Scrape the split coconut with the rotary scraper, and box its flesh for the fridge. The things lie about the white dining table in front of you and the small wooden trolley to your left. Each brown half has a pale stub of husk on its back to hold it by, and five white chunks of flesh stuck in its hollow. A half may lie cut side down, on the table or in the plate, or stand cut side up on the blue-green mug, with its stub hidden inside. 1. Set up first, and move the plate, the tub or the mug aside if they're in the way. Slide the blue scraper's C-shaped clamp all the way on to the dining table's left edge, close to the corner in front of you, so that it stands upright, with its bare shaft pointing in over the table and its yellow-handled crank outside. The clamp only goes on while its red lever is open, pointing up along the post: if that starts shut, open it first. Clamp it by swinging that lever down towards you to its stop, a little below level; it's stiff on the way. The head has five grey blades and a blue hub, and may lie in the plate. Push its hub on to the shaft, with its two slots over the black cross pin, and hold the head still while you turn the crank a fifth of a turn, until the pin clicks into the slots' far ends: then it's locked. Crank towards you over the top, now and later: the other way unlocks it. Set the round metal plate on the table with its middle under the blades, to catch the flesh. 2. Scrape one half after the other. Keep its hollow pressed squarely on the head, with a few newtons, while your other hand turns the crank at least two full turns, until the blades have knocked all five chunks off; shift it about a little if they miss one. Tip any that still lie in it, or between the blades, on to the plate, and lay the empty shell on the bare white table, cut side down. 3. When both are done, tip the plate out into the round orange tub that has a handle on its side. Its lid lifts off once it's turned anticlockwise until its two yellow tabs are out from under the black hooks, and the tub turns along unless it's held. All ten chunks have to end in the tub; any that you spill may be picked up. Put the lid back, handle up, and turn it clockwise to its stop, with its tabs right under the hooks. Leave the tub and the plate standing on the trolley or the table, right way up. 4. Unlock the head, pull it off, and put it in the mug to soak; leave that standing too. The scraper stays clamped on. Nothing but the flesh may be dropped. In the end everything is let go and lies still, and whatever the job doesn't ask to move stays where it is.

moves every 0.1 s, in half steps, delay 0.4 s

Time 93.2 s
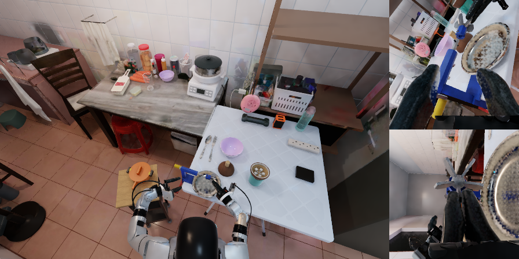C550 R521731353444501583502600500003e543730273 L481724348589517543513580442043e435716287

R478480498507492501498
R478480498507492501498
R478480498507492501498
R478482498507492501498
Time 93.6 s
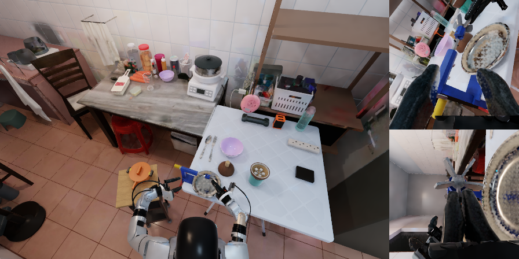C550 R520730353444500583501600500003e542730273 L481724348589517543513580442043e435716287

R478482498507492501498
R478482498507492501498
R478482498505494502498
R478482498505494502498
R478480498507492501498
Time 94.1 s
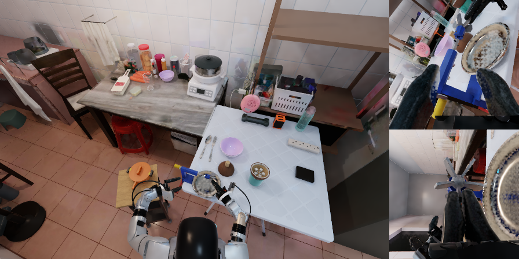C550 R520730353444500583501600501003e542730273 L481724348589517543513580442043e435716287

R477480496507492501498
R477480496507492501498
R477480496507492501498
R477480496507492501498
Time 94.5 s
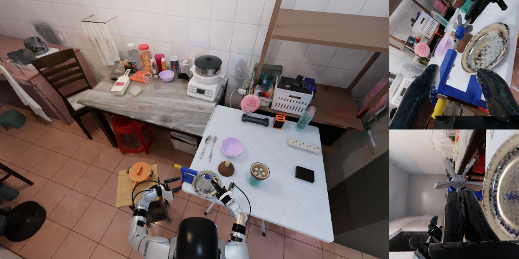C550 R520730353444501583502600500003e541730273 L481724348589517543513580442043e435716287

R473480496507498501498 L484510515507490512500
R470480495507502501498 L469518530513480523500
R470482495507500501498 L455530548519470536500
R471480498506496500498 L449532557523466541500
R470480499507494501498 L455536570524464544500
R468480500505492502498 L460534578525462546500
R465480499507492501498 L475534589524462544500
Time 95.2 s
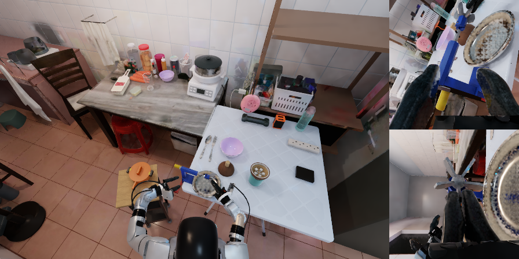C550 R519730353447500585501600501003e540731272 L478726351584521550511584446043e435716287

R467480498507492501498e491500506 L486524562516474530500e520504524
R468480500507492501498 L493526563514478529500
R468478500507492501498 L501528562509484522500
R466478501508492503498 L511530566507488519500
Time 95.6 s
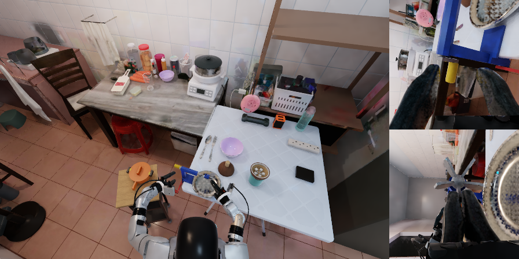C550 R519730353448501585502600500003e539731272 L471732363565531569499591459043e436716289

R468480500508492503498e495500504 L510526537502494510500e529492534
R465478499507492501498 L510524526499498507500
R463478500507490501498 L517516526
R462478498507490501498 L517510521
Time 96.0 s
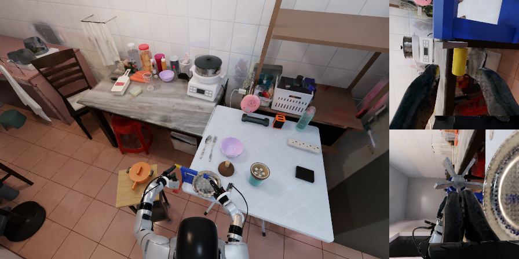C550 R518731354448501585503600500003e538731272 L471735375551533580491594467043e441716295

R462478498508488503498e498500505 L511510506e511496511
R460478497508488503498 L506504500
R459478495506488504498 L511498500
R459478495506488504498 L509496501
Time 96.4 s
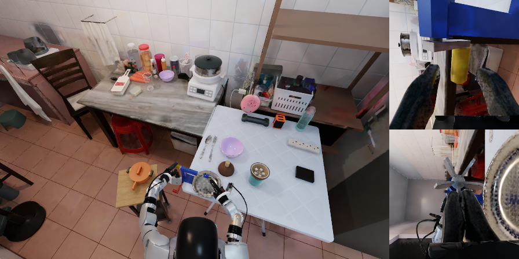C550 R518731354449501586503600500003e538731272 L472739381548534581489594467043e445714300

R459478495506486504498 L509496501
R461478494508486503498 L509496501
R459478495508486503498 L509496501
R459478495507486501498 L509496501
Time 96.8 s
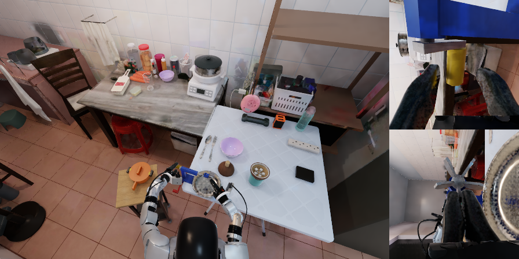C550 R518731355450501587503600500003e538731272 L472740381547535581489593466043e446713301

R459478495507486501498 L509496501
R459476495507486501498 L509496501
R461476494507486501498 L507496501
R461478494507486501498 L505496502
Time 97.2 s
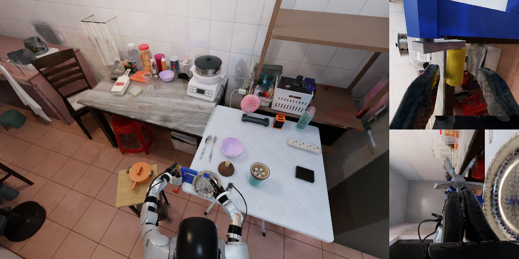C550 R518731355450501587502600500003e538731272 L472740381547535581489593466043e446713301

R459476495507486501498 L503498501
R458476493507486501498 L503498501
R459476495507486501498 L503496501
R459476495507486501498 L503496501
